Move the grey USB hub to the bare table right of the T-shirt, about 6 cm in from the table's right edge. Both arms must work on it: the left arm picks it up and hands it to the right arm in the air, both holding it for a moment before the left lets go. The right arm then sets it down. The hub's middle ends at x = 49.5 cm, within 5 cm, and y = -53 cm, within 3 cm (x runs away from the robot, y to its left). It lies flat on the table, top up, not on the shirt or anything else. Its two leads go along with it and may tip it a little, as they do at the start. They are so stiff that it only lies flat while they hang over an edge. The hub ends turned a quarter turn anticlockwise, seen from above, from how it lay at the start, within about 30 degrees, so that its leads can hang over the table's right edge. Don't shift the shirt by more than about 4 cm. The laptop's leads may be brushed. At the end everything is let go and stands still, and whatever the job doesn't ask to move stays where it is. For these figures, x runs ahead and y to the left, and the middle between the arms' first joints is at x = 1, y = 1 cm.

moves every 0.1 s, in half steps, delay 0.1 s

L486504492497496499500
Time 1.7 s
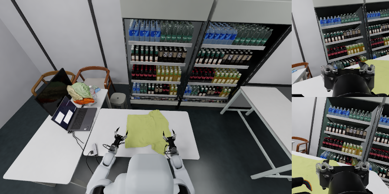C547 R559775393493508599597477508087e586775230 L450772396532505595593515468087e394773240

L472508483492492498500
L452516468486486496500
L437516458484482495500
L420524444476476495500
L407526438474472494500
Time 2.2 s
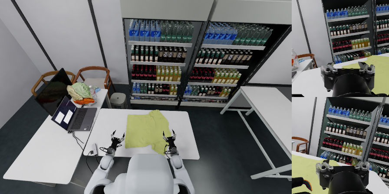C547 R559775393493508599597477508087e586775230 L439776389522515597597509477087e394770231

L400530433473470492500
L394534434473470492500
L392538435471468493500
L390542436471468493500
L393544441473470492500
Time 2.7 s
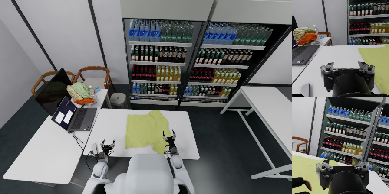C547 R559775393493508599597477508087e586775230 L414787372498539592600499502087e398763215

L390550443471468493500e495480480
L393552448474468494500e482480492
L399552451473472497500
L412550458476476495500
L422538468481478495500e478492510
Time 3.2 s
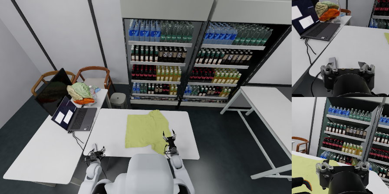C547 R559775393493508599597477508087e586775230 L388800358479562576596497529087e399760211

L442528478486482496500e463480512
L456520483488490500500
L480512488495496498500
L489502497e489492501
Le489492501
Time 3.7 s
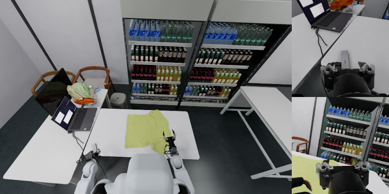C547 R559775393493508599597477508087e586775230 L378806354474569567592497539087e395758213

hold
hold
hold
L495510507498498501477
L491520517498496501477
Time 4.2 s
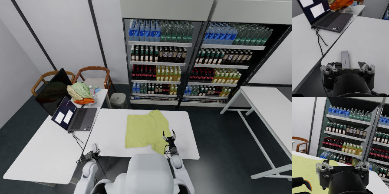C547 R559775393493508599597477508087e586775230 L377806354473569567592498539084e393757213

L486532533500496500478e457492538
L481540540502496499490e444484548
L478542538499498503491
L480542534498496501494
L486528528500496500494e465490540
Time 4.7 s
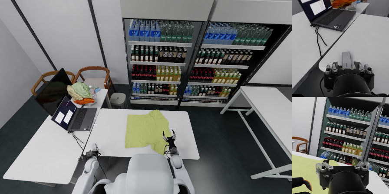C547 R559775393493508599597477508087e586775230 L373815362470569566590498543057e386757222

L491518521e457474534
L494510510498500501460
L499506503500500500460
L501498502500500500460
L501500502500500500466
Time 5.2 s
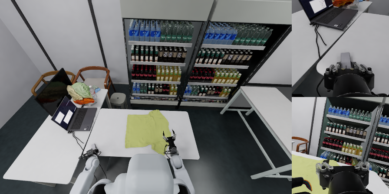C547 R559775393493508599597477508087e586775230 L371818365469569565590498544035e381755227

L501500502500500500466
L501498502500500500466
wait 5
R488500500497500502500 L505484502
R477498499494500506500 L509470500
R456492500490500510500 L518444499e473466501
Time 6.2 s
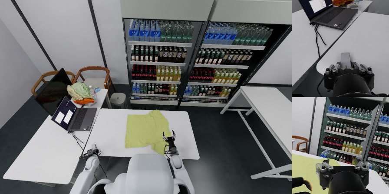C547 R558776393494510599597478509087e585775230 L372817365469570565590498544035e380755227

R444490499486500512500 L523430496e464454505
R427484500482500517500 L538410502505504504490
R418484501479500519500 L550404504506506506490
R410478500480498521500 L568406510508510509490e465462524
R410478500480498521500 L578410520512514514490e454454540
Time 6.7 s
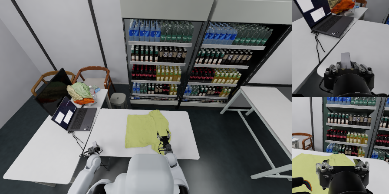C547 R543776392492527596599492510087e579781237 L381798364469568566590500543035e375749229

R410478500478500522494e530508589 L593430523513520518490
R410478500478500522494e596480625 L602446525515522522490
R409484498477498516494e585474638 L603460532516524523490
R407482498477496516500 L603472532515526522490e490514563
R409482498478496517500 L597480533515524522490e500524557
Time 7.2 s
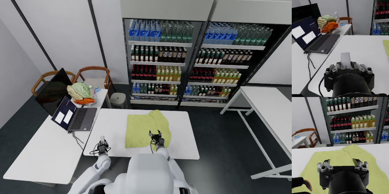C547 R522774391487546588599514508080e583782261 L402783371469553579595513528035e369746241

R411482502479498519500 L594484532516524523490
R414486503477500520500 L592494533516524523490
R414488503477500520500e435506587 L589500532515524522490
R415486504477500520495e437500584 L587504531515524522490
R416488502476500518495 L582502532516524523490
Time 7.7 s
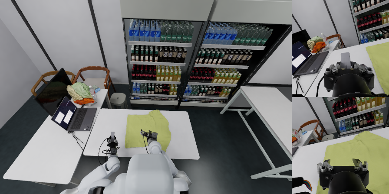C547 R500772391476561575595532503079e573783285 L425779379478534592594531511035e372755253

R414488503476500518495 L582506532516522523490
R413490501477500520500e552414633 L583506533516522523490
R429490508478502515500 L583510533514522524490e518520552
R425492506478500515500 L580508535514522524490e516516553
R430494503480500514500e483454567 L573506532514520520490
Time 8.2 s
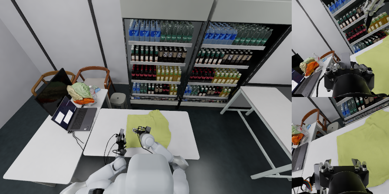C547 R478770390464572560587549493074e571772309 L446779388492517598586550499035e377761263

R442494503484500512500e485460554 L563506526513516518490
R456494504488500507500 L546506520510512513490
R465496504491500505500 L534504515506510510490
R482500501e504480519 L517500509503506505490
R496500500e514482513 L506498503
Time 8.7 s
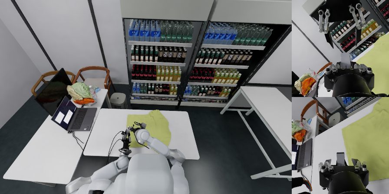C547 R466769390458575551583555487074e566765320 L458780393502508600579561493035e380764271

R504500502
hold
hold
hold
R496512509500500500485
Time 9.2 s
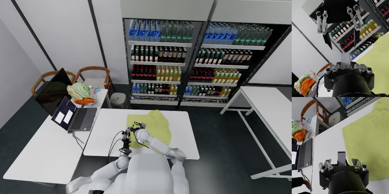C547 R466769390458575551583555487074e568763321 L459780393503508600579562493035e380764271

R489522518500500500485
R483536523500500500484e515478514
R477544524500500500491e518470520
R490536524501500497493
R493528516
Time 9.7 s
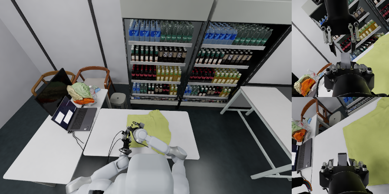C547 R462775394457575551582556487054e569760323 L459780393503508600579561493035e380764271

R497512511499500498460e509482511
R498506504499500498460e509482511
R502498503502500499460
R502498503501502502468
R502498503501502502468
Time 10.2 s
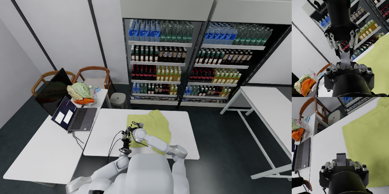C547 R461778396458575551583555487034e570758325 L459779393503508600579561493035e380764271

R502498503500500500468
R502498503
R502498503
R502498503
R502498503
R502498503
R502498503
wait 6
L500502500500500500522
L500502500500500500522
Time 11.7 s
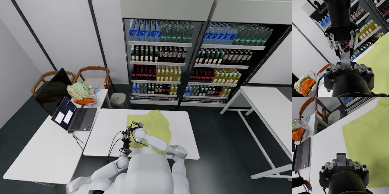C547 R461778396458575550583555487034e570758325 L459779393503508600579561493035e380764271

L500502500500500500520
R494502494 L498500501500500500507
R493502492 L498498501
R494502494 L498500501
R494502494 L498500504
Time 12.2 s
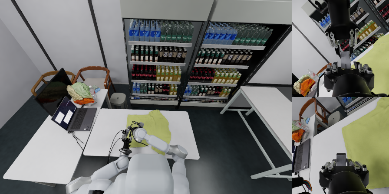C547 R462778397458575551583555487034e571758325 L459780393503508600579561493056e380764271

R494502494 L498500504
R494502494 L502494483503498498511
R494502494 L506488462505496497511
R494502494 L497474433509494488514
R497500495 L482458416515490482509
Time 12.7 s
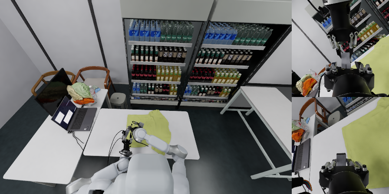C547 R461778397458575551583555487034e570758325 L459777388501504600580559497066e380764268

L449450430520488479509
L426446450523488476505
L406442472524486477506
L405444482522486478500e479472454
L423456493516488484500e490482458
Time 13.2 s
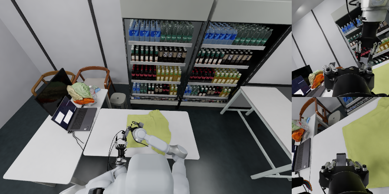C547 R461778396458575551583555487034e570758325 L443763374489486598590540516077e375759258

L438468496512490489500
L468482500506496494500
L489494501
Le503504494
Le505504493
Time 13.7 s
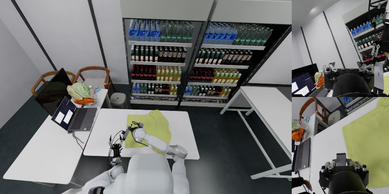C547 R461778396458575551583555487034e570758325 L434758373483480597592532522078e373756253

hold
hold
hold
R507500496502496499490
R516502491503490498490
R527502487506482494490e555472496
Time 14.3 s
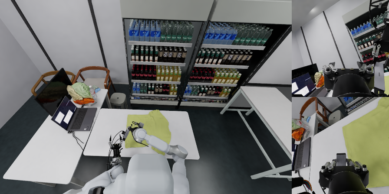C547 R462778395457575550583555489034e572757324 L434758373483480597592532522078e373756252

R534500483506478494490e564464496
R544498480508472491490
R549500472510468490490
R556500469511462487490
R559500467511460487490
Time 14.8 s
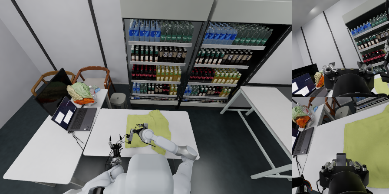C547 R471779389451575543586549514034e589750320 L434758373483480597592532523078e373756252

R565500468511460487490
R566500467509458488490e581428468
R572500469509460488490e589366479
R577502470512460484490
R585508463510458481490
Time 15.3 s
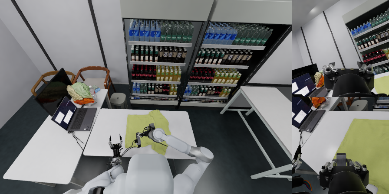C547 R486779379443577529578538550034e609729312 L434758373483480597592532523078e373756252

R591510462507458480490e536300478
R605514462506462478490
R612514462504462479490
R615514456503464480490e509400451
R621514457501466481490
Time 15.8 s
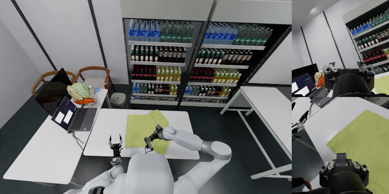C547 R507781366447584512557524579034e617690305 L434758373483480597592532523078e373756252

R621514454498472480490
R620516455496478481490e516466447
R618514456495480482490
R618516456493484483490
R618518461493486483490
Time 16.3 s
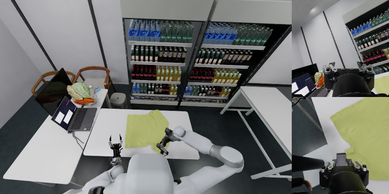C547 R537786353461592497538519591034e621679292 L434758373483480597592532523078e373756252

R616518462493488483490e504476463
R618518465492490482490e499468470
R624520467491490480490
R624520476494488481490
R625522482495488480490
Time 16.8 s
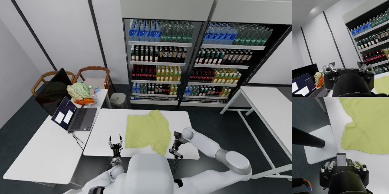C547 R566791343477596486529520594034e622675284 L434758373483480597592532523078e373756252

R625522494499486478490e488472502
R626522503502480478490e484472512
R621518528506472478490
R614518544509468479490
R592516561512466481490
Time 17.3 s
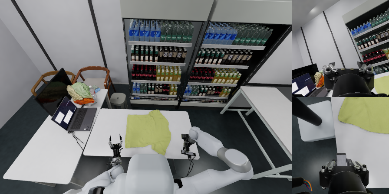C547 R596797344498599486511514598034e620670285 L434758373483480597592532523078e373756252

R574512566515464487490
R558510578519462489490e497510523
R549512583519462489490
R536520583518462492490
R532526585519462494490
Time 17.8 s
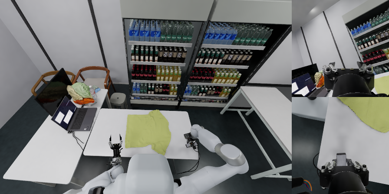C547 R611801362510599503477500597034e618671292 L434758373483480597592532523078e373756252

R523544574513468495490
R519560563509474495490
R512562541505484497490e492540543
R508558523502494499490e497540531
R502542512
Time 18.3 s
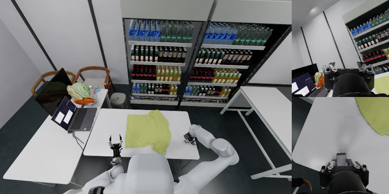C547 R615813377511598515455492589034e615677303 L434758373483480597592532523078e373756252

R502530508
R502512508
R502504503
hold
hold
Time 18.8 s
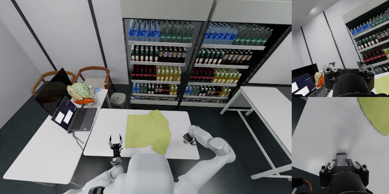C547 R615818379511598515454491589034e614681306 L434758373483480597592532523078e373756252

hold
hold
hold
hold
hold
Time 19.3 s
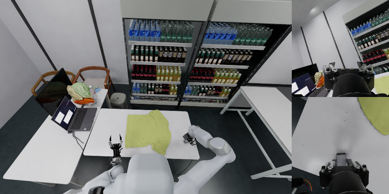C547 R615818379511598515454491589034e614681306 L434758373483480597592532523078e373756252

hold
hold
hold
hold
R502502499500500500523
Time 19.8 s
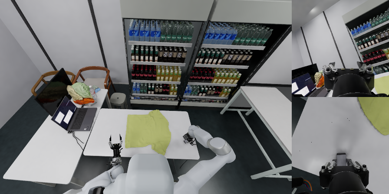C547 R615818379511598515454491589034e614681306 L434758373483480597592532523078e373756252

R502502499500500500523
R502502499500500500520
R503500501500500500506
hold
R504498500
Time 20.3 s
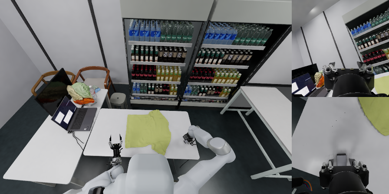C547 R615819378510598515454491588055e614680306 L434758373483480597592532523078e373756252

R503498501
R503482501501500497510
R503466501501500497510
R502438503500500500516
R504420502500500500511
R503410505503500501516
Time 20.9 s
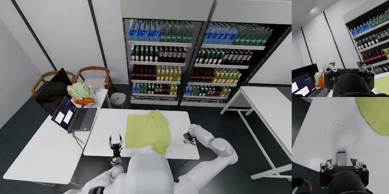C547 R615811378511598514454492588069e615677303 L434758373483480597592532523078e373756252

R501412502503500501511e517478449
R501432502500500500511e514488460
R498448505503500501506
R500472504
R503488501
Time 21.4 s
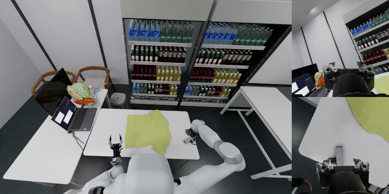C547 R615794379511598515454491588086e618673294 L434758373483480597592532523078e373756252

R502498496
hold
hold
R504498500
R504498500
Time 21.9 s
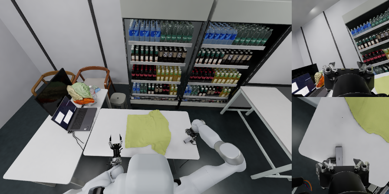C547 R615794379511598516454491588086e618672293 L434758373483480597592532523078e373756252

hold
hold
hold
hold
hold
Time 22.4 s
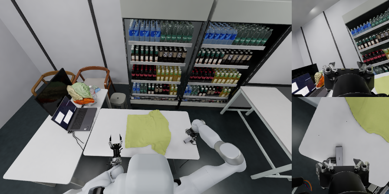C547 R615794379511598516454491588086e618672293 L434758373483480597592532523078e373756252

hold
hold
hold
hold
hold
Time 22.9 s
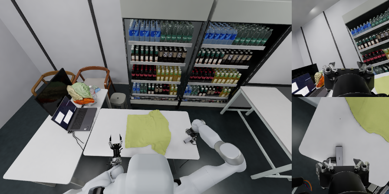C547 R615793379511598516454491588086e618672293 L434758373483480597592532523078e373756252

done
